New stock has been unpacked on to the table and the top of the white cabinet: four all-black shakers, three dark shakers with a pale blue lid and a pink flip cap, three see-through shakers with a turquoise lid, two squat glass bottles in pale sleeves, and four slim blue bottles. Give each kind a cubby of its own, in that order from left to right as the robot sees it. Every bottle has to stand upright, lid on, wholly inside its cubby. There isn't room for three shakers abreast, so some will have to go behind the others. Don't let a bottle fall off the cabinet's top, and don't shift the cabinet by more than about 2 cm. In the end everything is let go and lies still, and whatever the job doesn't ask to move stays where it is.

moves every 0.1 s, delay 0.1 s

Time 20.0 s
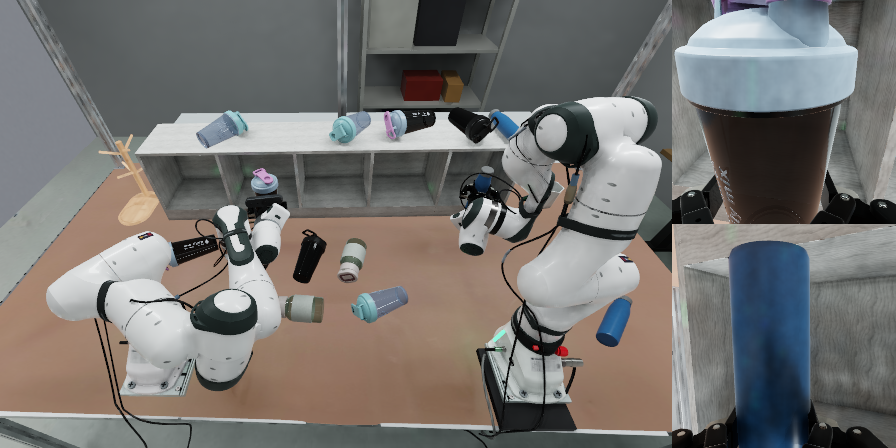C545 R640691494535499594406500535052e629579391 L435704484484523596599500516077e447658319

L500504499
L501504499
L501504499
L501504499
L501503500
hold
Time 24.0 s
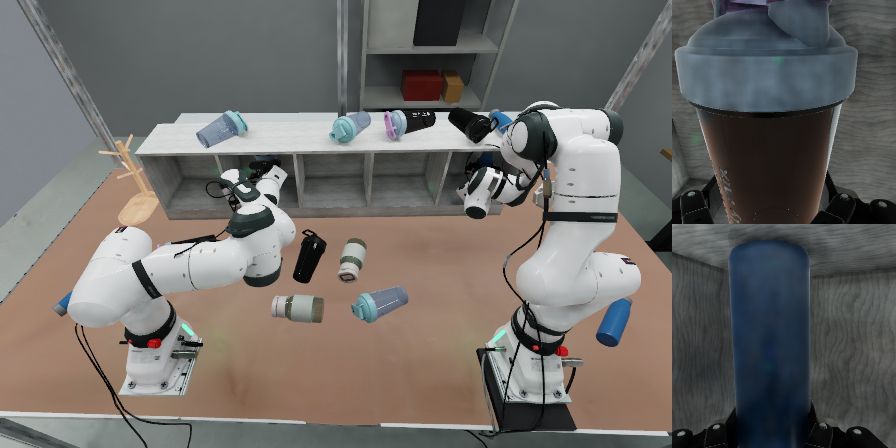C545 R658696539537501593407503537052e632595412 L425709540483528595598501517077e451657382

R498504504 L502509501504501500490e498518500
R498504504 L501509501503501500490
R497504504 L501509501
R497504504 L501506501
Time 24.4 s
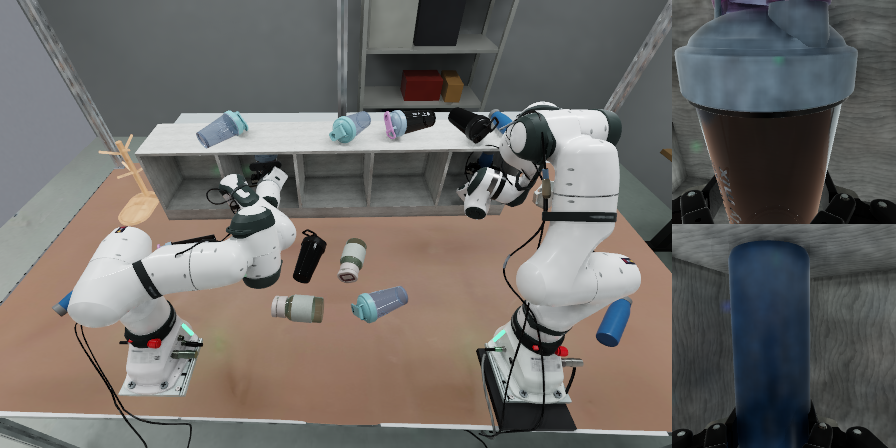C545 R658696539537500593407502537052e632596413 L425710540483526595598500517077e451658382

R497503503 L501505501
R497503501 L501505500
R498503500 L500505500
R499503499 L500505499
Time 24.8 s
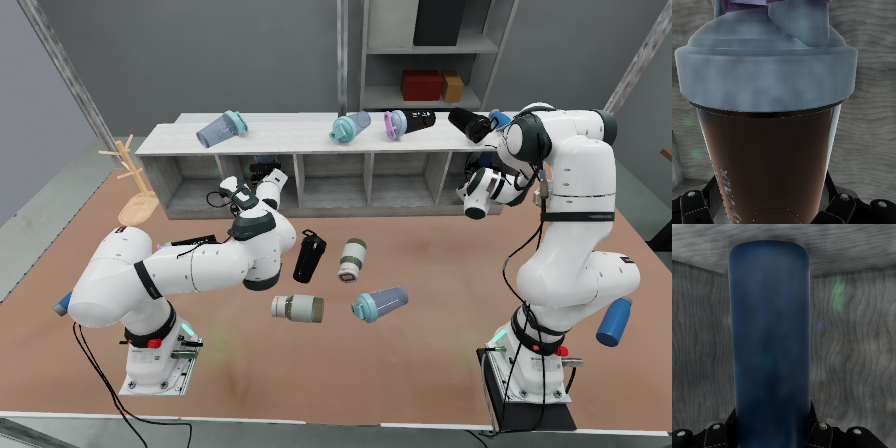C545 R658696540536499593407501536052e631596413 L426710541484524596599500516077e451661382

R499503499 L500505499
R499503499 L500505499
R499503499 L500505499
R499503499 L500505499
R499503499 L500505499
R499503499 L500505499
R500503499 L500505499
R500503499499500500514 L500505499499500500514
R500503499499500500514 L500505499499500500510
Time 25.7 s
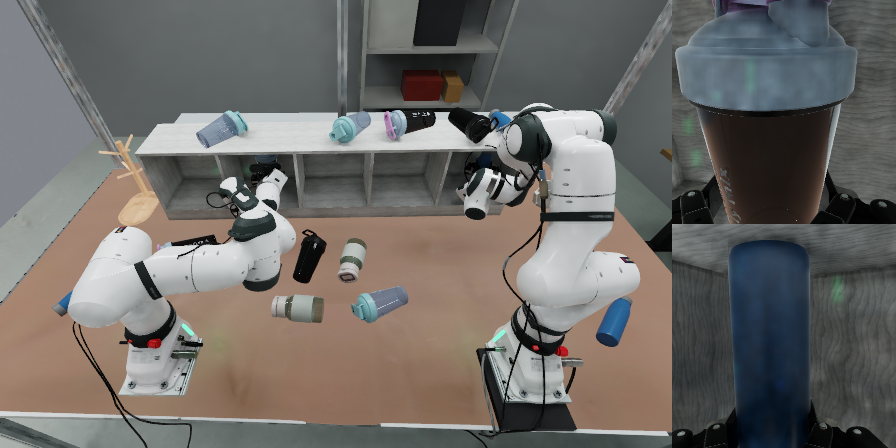C545 R657696540535499594406501535052e631597414 L426710541484524596599500516077e451662382

R500503499499500500514 L500505499499500500510
R500502499499500500510 L500504499499500500507
R501496500 L499494501
R501489502 L499487503
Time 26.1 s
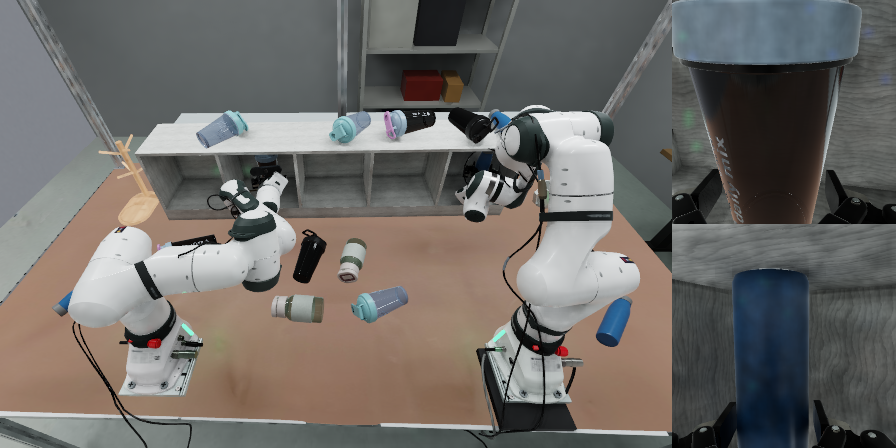C545 R657700539535501594406502535066e630598415 L426715540485526595599500516087e451662382

R501487502 L499486503
R502488501 L499489502
R502491499 L499494500
R502494498 L500498498
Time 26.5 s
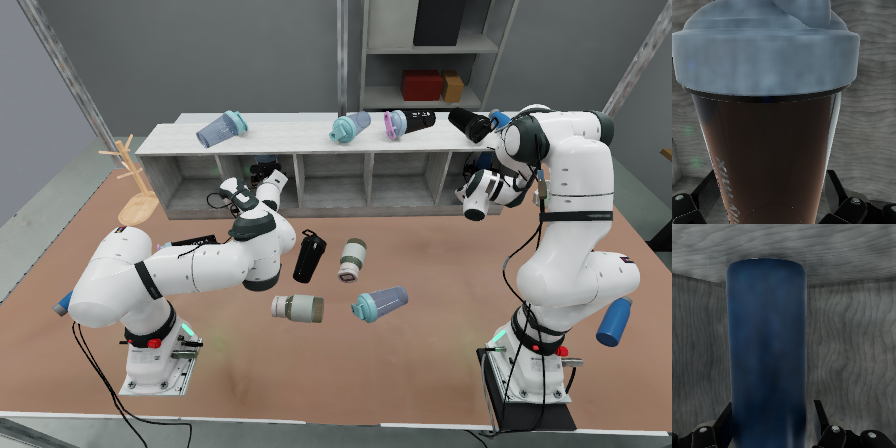C545 R657698541535500594406501535066e630598414 L426711541485524596599500516087e450662382

R502497497 L500500498
R498500485 L502501486
R494502473 L504501475
R489500460 L506500461
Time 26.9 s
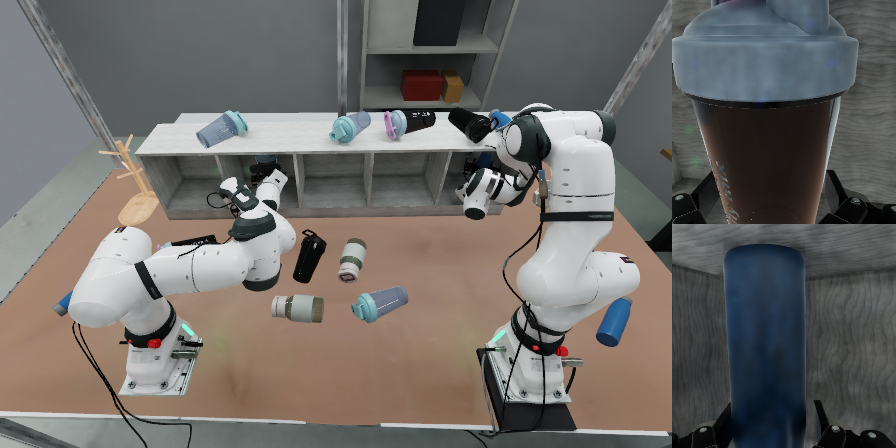C545 R657697540535500594406501535066e630596413 L426711541485524596599500516087e451662381

R484496452 L506498450
R484493454 L505497450
R484490452 L503495447500498497500
R485488450502502500500 L502494445500498496500
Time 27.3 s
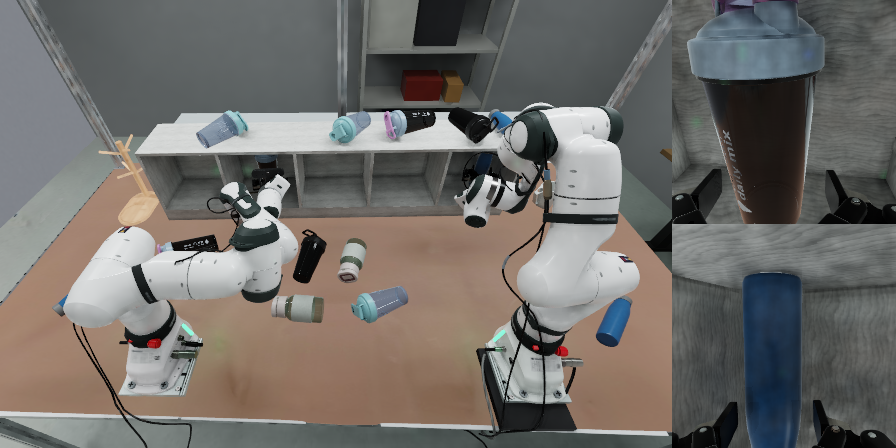C545 R652698529533501594406502533066e630592409 L429711531485524596599503514087e453662372

R485487448502503501500 L501493443500498496500
R489488457502503501500 L499495453499498496500
R489487456502503501500 L500495452499497496500e504478459
R489487455502503500500e492483474 L500496450499497495500
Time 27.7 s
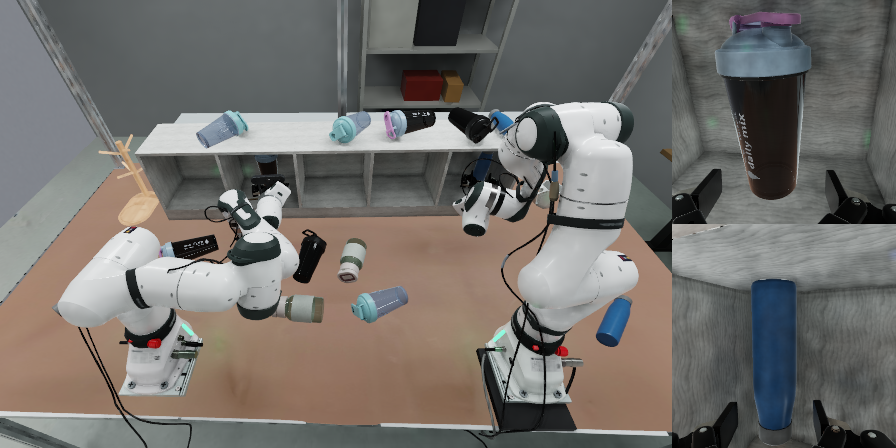C545 R647696517533502594406502533066e628587403 L431708519486523596599503514087e455660360

R487486451502502500500e492482472 L501497446498497497500
R489488459502502500500 L500500453497498498500
R492487461502505501500 L499498451497497498500
R496486463502508503500 L498498448496497498500
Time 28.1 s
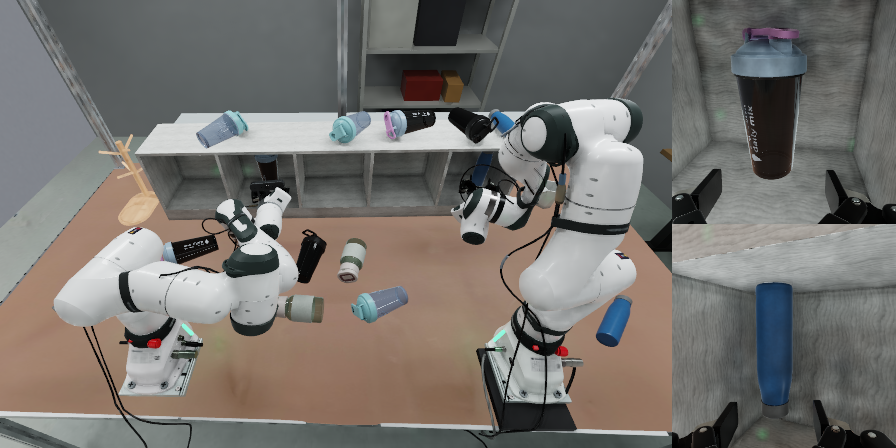C545 R643695506534502594406502534066e627583396 L434706508486522597599500514087e455658348

R495485463501510503500 L499498444496496498500
R495487472501507502500 L498500454496497498500
R497483472500511503500 L501500452493494494500
R502480471498515504500 L504501451490491490500
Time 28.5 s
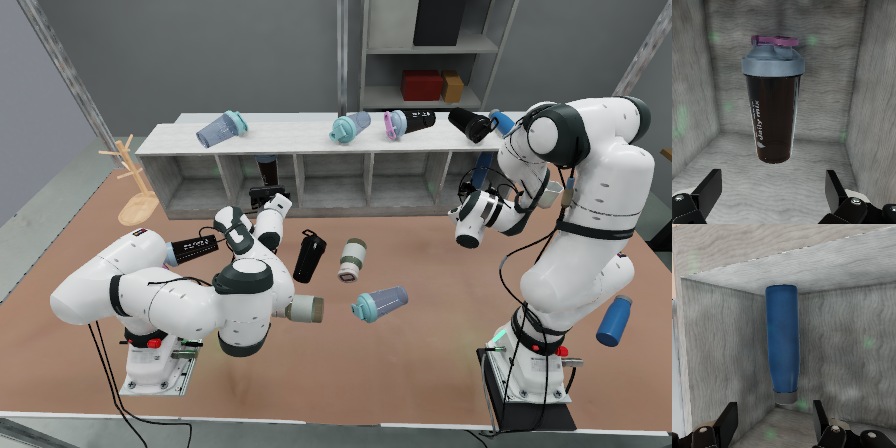C545 R641693498540504592408498540066e626580390 L436704497485523596599499516087e453655335

R502480473496515504500 L504501454489490489500
R502475470494515505500 L512500452488489487500
R506472466492516506500 L515501450487488486500
R507472466492515506500 L515502454488489486500
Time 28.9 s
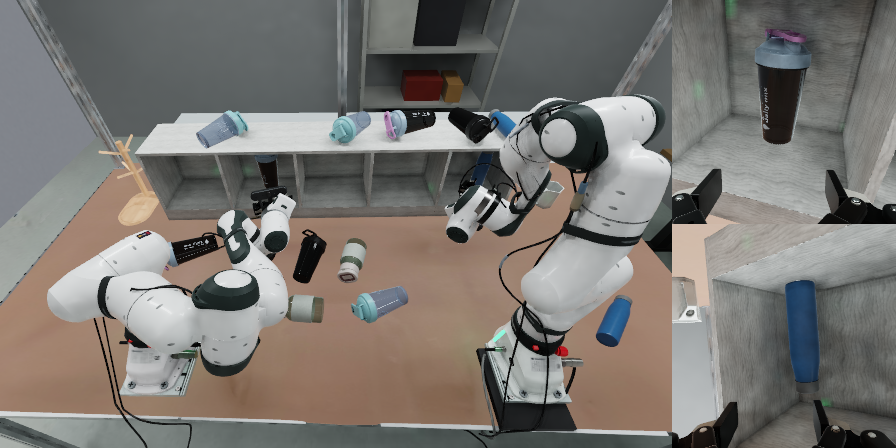C545 R642688491553510584416494554066e627576382 L440703486479531593597491525087e448649323

R508469463491514506500 L519503454489489485500
R511468460490514507500 L521504456489489485500
R512470460490513507500 L521505459490489485500
R513470458489512507500 L527507461490489485500
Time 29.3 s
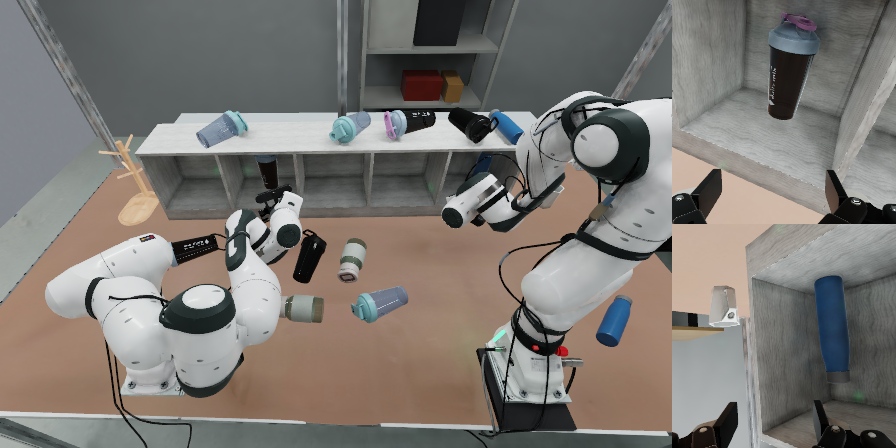C545 R645681482564521574426493567066e632571368 L446701475474542587592483536087e442644311

R515471456488511507500 L532509462489489485500
R516472456487511507500 L534509464489490485500e486479487
R518475456486510508500 L537509464489490485500
R520477456486509508500 L538510464489489485500
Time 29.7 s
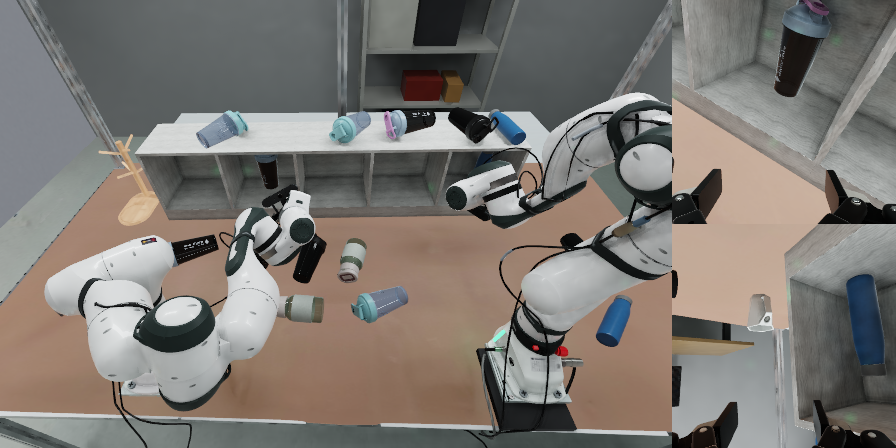C545 R649672471571533562435497576066e640570350 L455700465472552581585474546087e437641305

R520481457486507509500 L537511464489489485500
R521485456486506509500 L538511464489489486500
R522488454485505510500 L539510464489489486500
R521490455485505510500 L538510465490489486500
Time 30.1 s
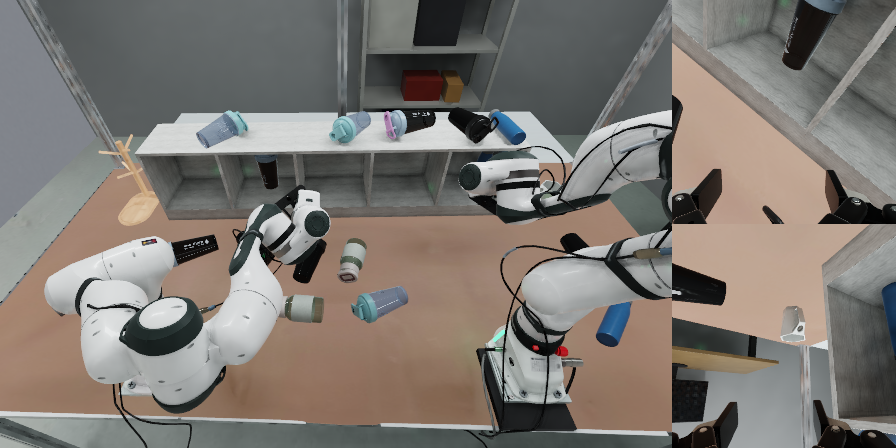C545 R656666460573546551442502582066e648573333 L466701456473562574575466556087e434638303

R523493454485504510500 L539510465490489486500
R525495453485504510500 L539511465490489486500
R527497452484504511500 L539511464489489486500
R528501452484503511500 L540511464489488486500
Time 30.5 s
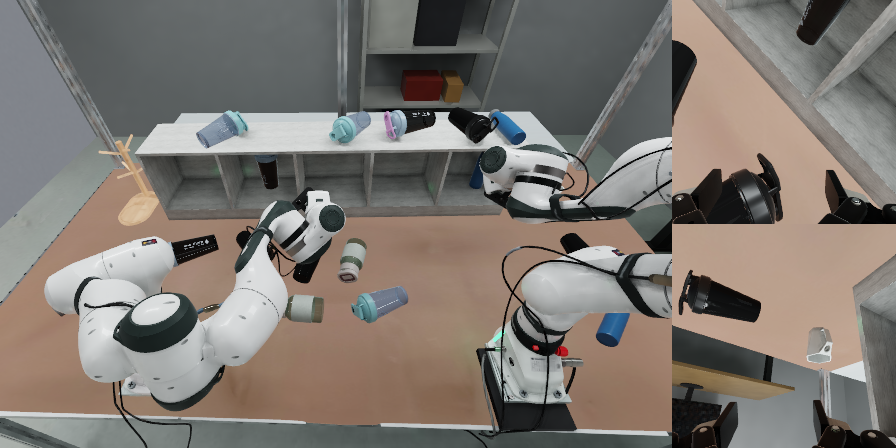C545 R663664448570559540446508583066e656580318 L477701448474570567564461566087e434635303

R529504453484502512500 L541512464489488486500
R529506453484502512500 L542512464489488485500
R520505464488501510500 L532511473491491489500
R520508466488501510500 L531511474490491489500
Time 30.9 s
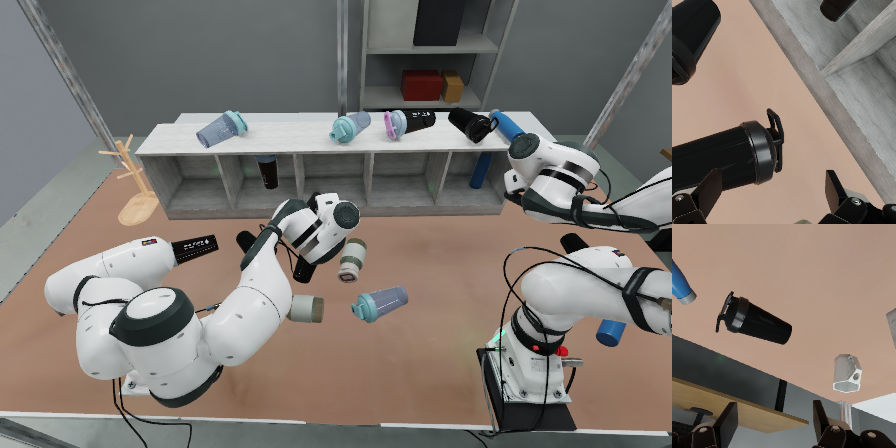C545 R672665436564571528447515583066e663590306 L488702439476576560552458574087e434633304

R522511465488501511500 L532512473490490488500
R527514461486501512500 L537512469489489487500
R521511467488500510500 L531510474491491489500
R521512467489500511500 L532510472490491489500
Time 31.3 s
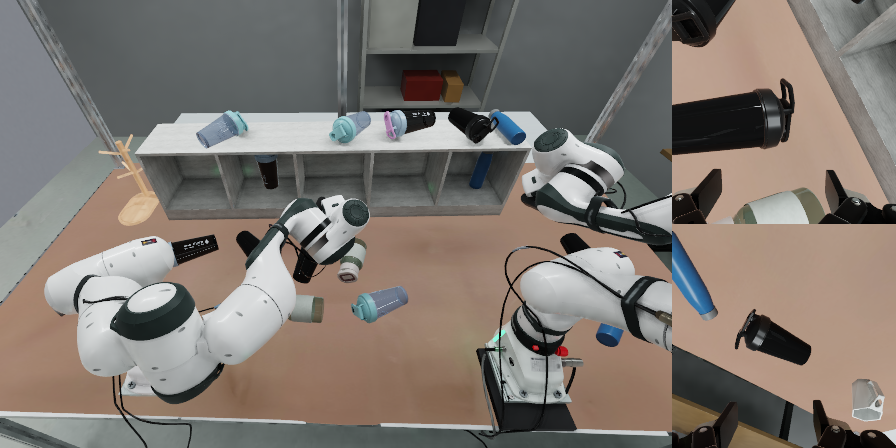C545 R680668428558579520446519582066e665597299 L496704433479581554541457580087e434631305

R521515466488499512500 L534511470490490488500
R525518463487499513500 L537511467489489487500
R520515469489500512500e505523484 L532510472490491489500
R521515470490500512500e505522486 L532511470490491489500
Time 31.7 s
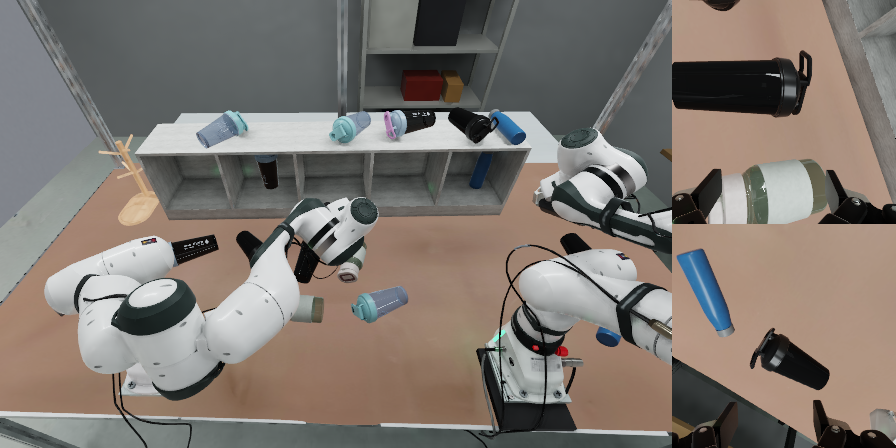C545 R687673420549586511444522580066e665603294 L504705426483585549530457585087e435630306

R524516470490499512500 L533512469490489489500
R529517469489499513500 L537513465489488488500
R527511474491499510500 L531511470490491490500
R530511474491499510500 L532511469490491490500
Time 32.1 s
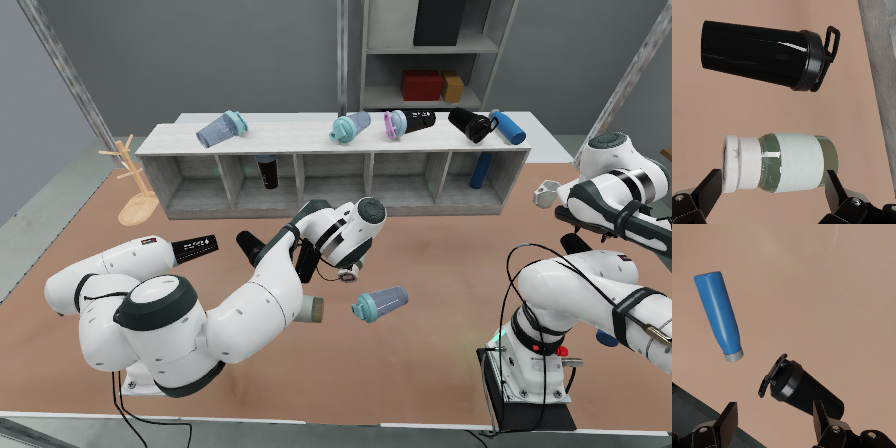C545 R693680412538593504441521578066e665607291 L512706419487589544517459589087e435629307

R532513474490499510500 L532510468489489490500
R536517471489498511500 L535511464488488489500
R531514476490499509500 L530509469489490490500
R533516476490499509500 L531509469489490490500
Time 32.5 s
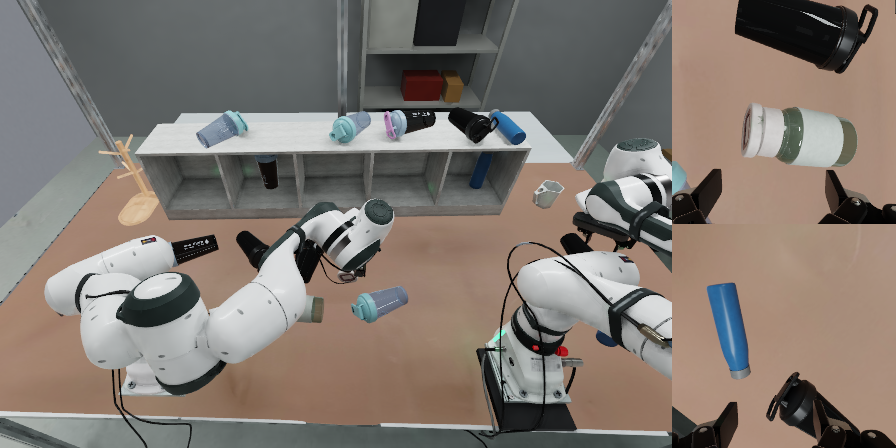C545 R700686405527596498437519575066e665610289 L519708413491592538505462592087e436629308

R535518475489499510500e512492511 L531508468489489490500
R539522471487499511500e515489515 L533509465488488489500
R534517475488500509500 L528507469489490491500
R535517477488499509500 L527507469488490491500
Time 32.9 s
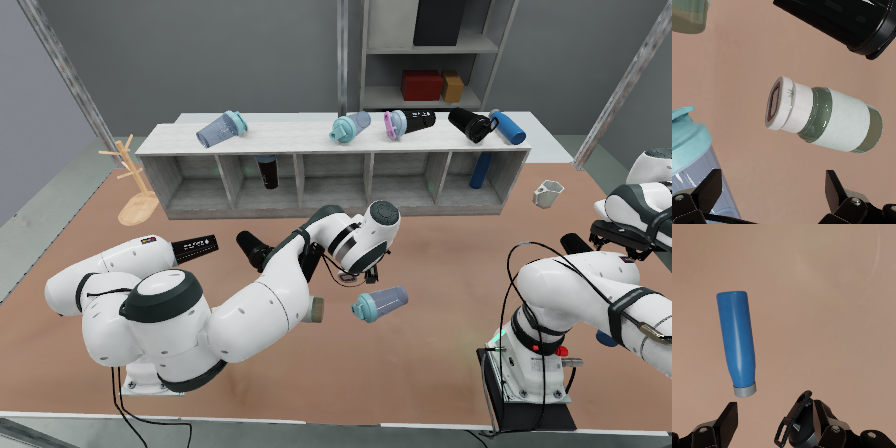C545 R707692399515599493434515573066e668611289 L527709406495594533493467594087e437629309

R536518478488499510500 L528507469488489491500
R540522475487499511500 L530507467487488490500
R535517478488499509500 L525506471488490492500
R536518478488499510500 L524506472488490492500
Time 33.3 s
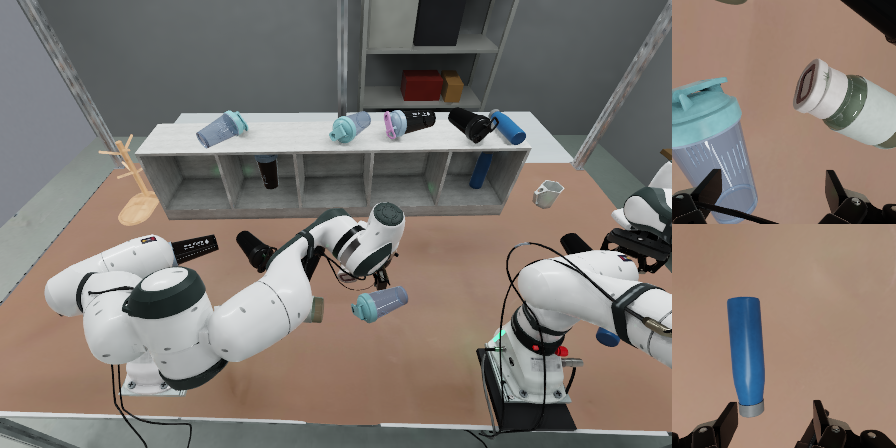C545 R714700394503599488431511572066e672611292 L533711400500596527481473594087e437629310

R536520477488499511500 L523506473487489492500e505498508
R536522476488499512500 L523506472486489491500e505500507
R531517479489499510500e530502522 L520505476488491493500
R525514481491499510500e528507518 L516506482489491494500
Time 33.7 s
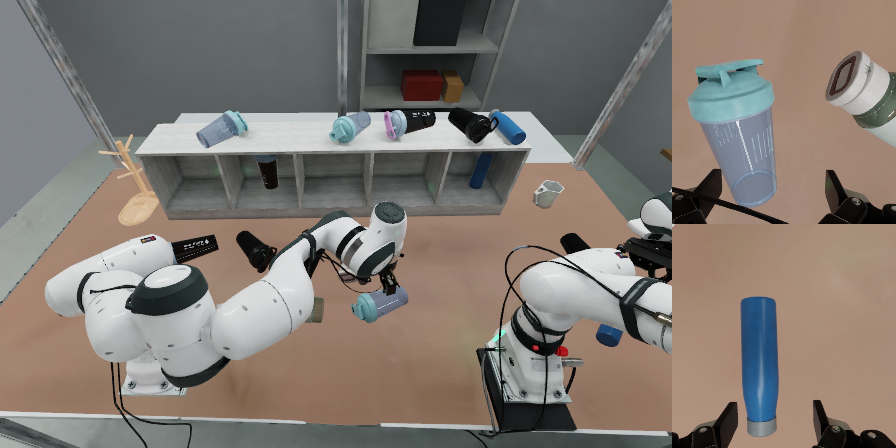C545 R722708389491598482430507571066e679611296 L538712395505598519470483594087e438628311

R520511484492499509500 L514506485490492494500
R516510486494500508500 L512507487491493495500
R513508487495500508500 L511506487491494495500e504504504
R511506489496500507500e517519503 L511505487492495496500e504505503
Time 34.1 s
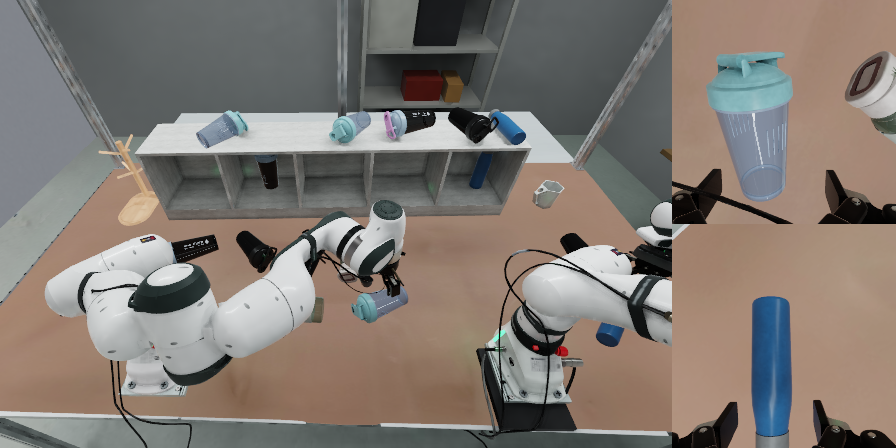C545 R726714385483596477429504570066e685613300 L540713393508599514463490592087e439629312

R509503490496500506500e516522500 L509505488493495496500
R509502493497500506500 L508504491494495497500
R509503494498500506500 L508504492495496497500
R510504494498500505500 L507505492495496497500
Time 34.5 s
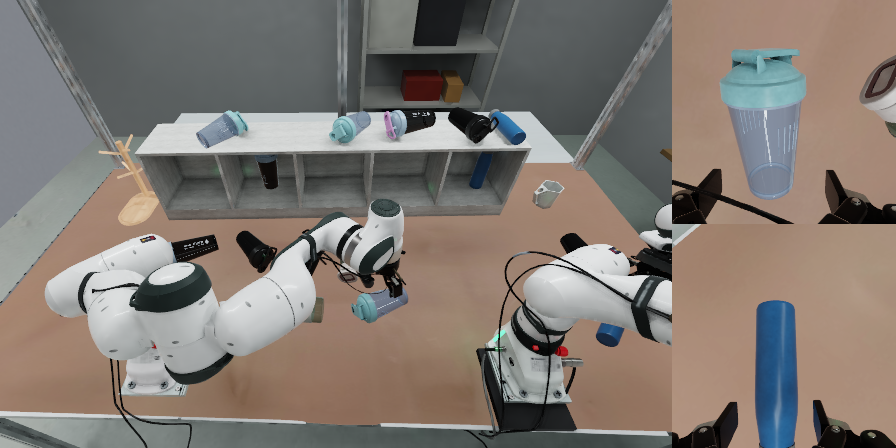C545 R726717383478594475429502570066e688616300 L541714391510599510460495591087e439629312

R511503493498500504500e513526498 L507505492495496498500
R510500494498500503500e511523498 L506505492495497498500e503511499
R509498496 L505505493496497498500e503511499
R508497497 L505504494497498499500
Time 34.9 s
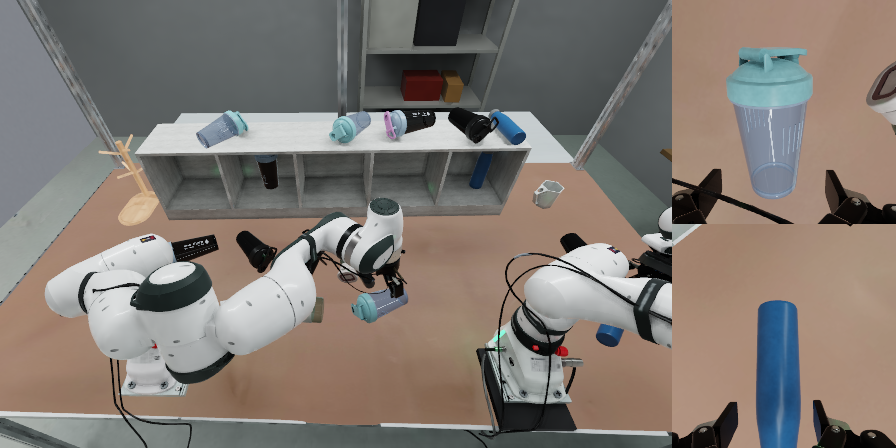C545 R727719382475593474429500570066e690620300 L542714390511599507458498591087e439629313

R508496496 L504504496
R509495496 L504503496
R509495495 L504503498
R508495497 L504502499
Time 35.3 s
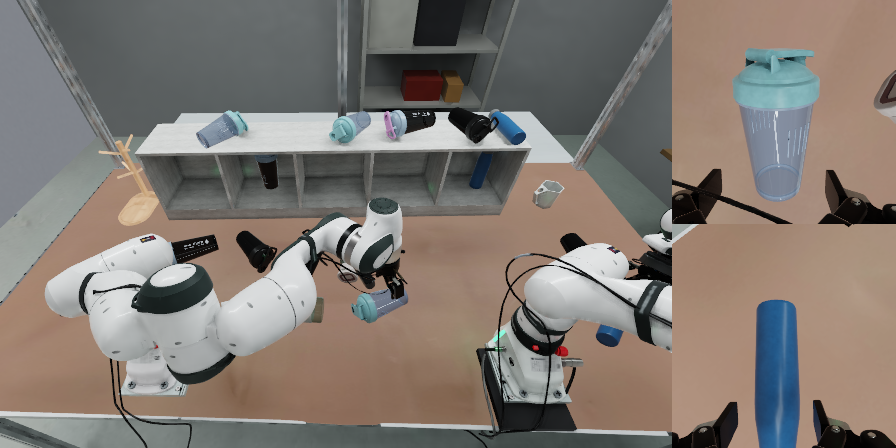C545 R727719382474593474429499570066e691622299 L542715389512599505457500590087e440630312

R505496499 L503501499
R502497500 L502500500
R501498500
hold
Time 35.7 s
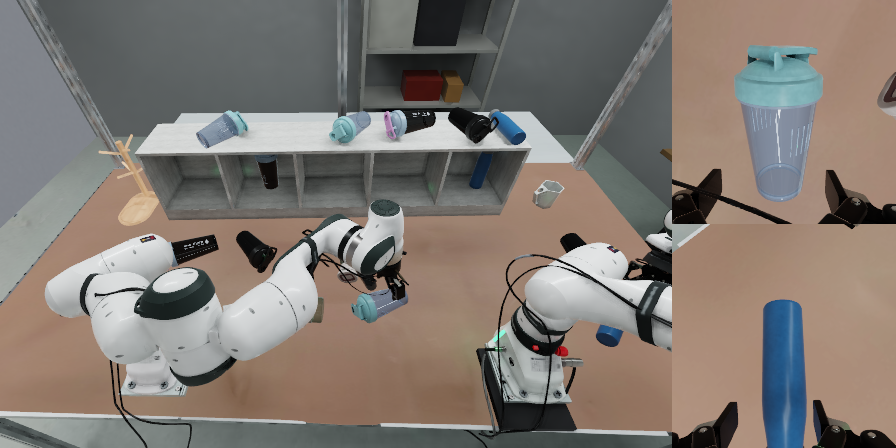C545 R729719382473592473429500570066e692623300 L543716389512599506456500590087e440632312

hold
hold
hold
hold
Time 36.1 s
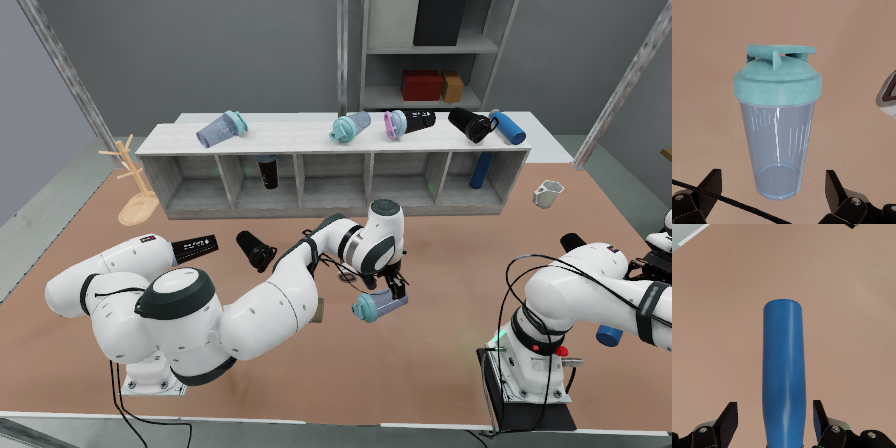C545 R729718382473593473429500570066e692623300 L543715389512599506456499590087e440632312

hold
hold
R495514497500500500513 L503514499
R491529496500500500513 L505528501
R490529496500500500512 L505528502
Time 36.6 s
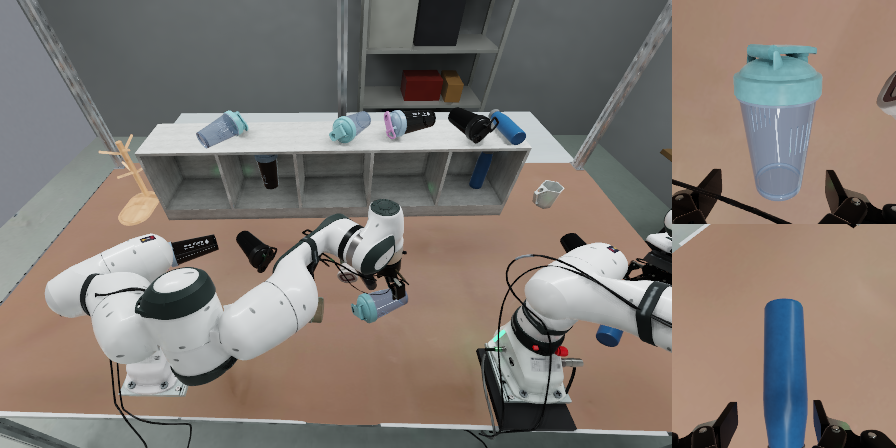C545 R730719381474593472429501570072e692624300 L543716389512599505456500590087e440632313

R487535498e501521491 L506533506
R487534499e500523490 L508533508503501499500
R486533500503502500500 L508532507503501498500
R487525502503503500500 L507523506503501498500
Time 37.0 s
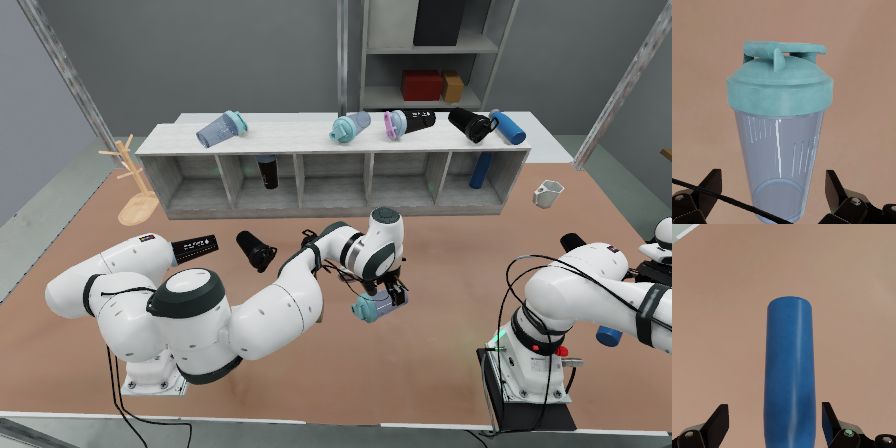C545 R728728378474592470427501568079e693628298 L543725389511599503455502589087e442635314

R488522502503503500500 L506520505503502498500
R490519500502503499500 L506516505503502499500e502515500
R491518499501503498500 L507515504503502499500e502513500
R491517499501503498500e496510493 L506514504503502499500
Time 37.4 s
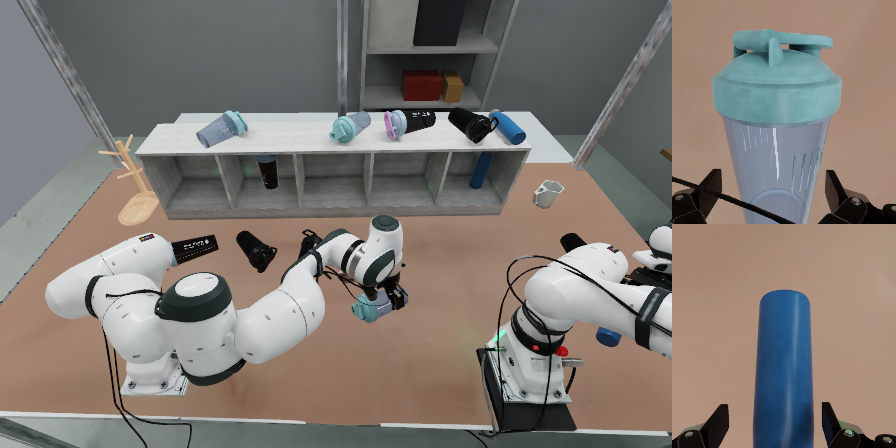C545 R726733378473592472427500568079e693632297 L544731389511599504455502589087e443639315

R491515499501503499500e495511492 L505514504503502499500
R490514500502504499500 L505513504502502498500
R490514499502504499500 L506512504502501498500
R489514498501504499500 L506511505502502498500
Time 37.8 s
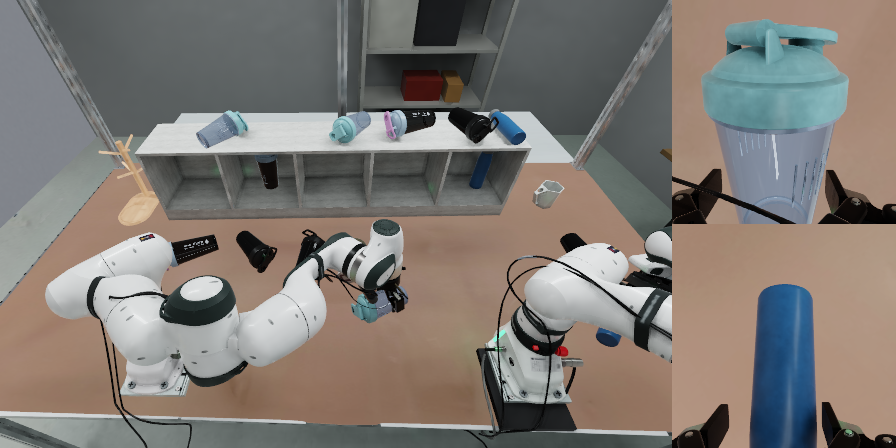C545 R726737377474592472427500568079e693635296 L544735390510599504455501589087e444641315

R490511499501503499500 L505509505503502498500
R491508500501503499500 L505506504503502498500
R492506501501503499500 L505504503503502498500
R493505501501503499500 L505502503503502498500
